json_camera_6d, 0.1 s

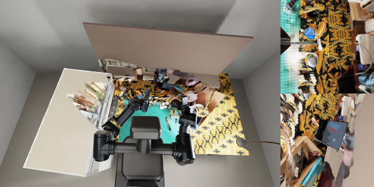R 343 62 1346, -22 -48 85, 97 -22 13, 107. L 38 65 1340, -1 -15 99, 98 18 3, 1. Camera 1405, 1 -41 -91
{"right": {"position": [0.343, 0.062, 1.346], "rotation": [-0.122, -0.851, -0.511, 0.967, -0.219, 0.132], "gripper": 0.107}, "left": {"position": [0.038, 0.065, 1.340], "rotation": [0.180, -0.973, -0.147, 0.984, 0.177, 0.034], "gripper": 0.001}}

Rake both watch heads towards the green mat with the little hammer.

{"right": {"position": [0.343, 0.062, 1.346], "rotation": [-0.122, -0.851, -0.511, 0.967, -0.219, 0.132], "gripper": 0.107}, "left": {"position": [0.042, 0.072, 1.345], "rotation": [0.142, -0.974, -0.178, 0.989, 0.147, -0.012], "gripper": 0.000}}
